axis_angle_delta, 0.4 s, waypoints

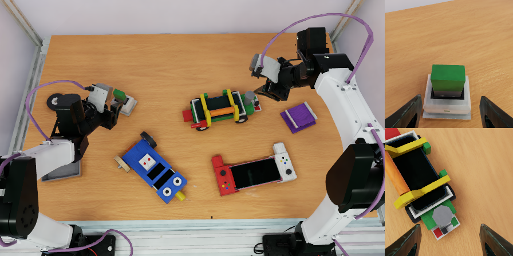R 440 -209 176, 35 49 -80, 92 -33 20, 52. L 428 240 92, 79 -36 -49, -41 -91 1, 53. Camera 0 -3 863, 40 -1 -92, -1 -100 1

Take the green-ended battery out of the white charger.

right position: 0.2 -0.5 -4.2; rotation: -0.06 0.72 -0.70 14.1; gripper: 5.3
left position: 0.0 0.0 0.0; rotation: -0.52 -0.08 -0.85 0.1; gripper: 5.2
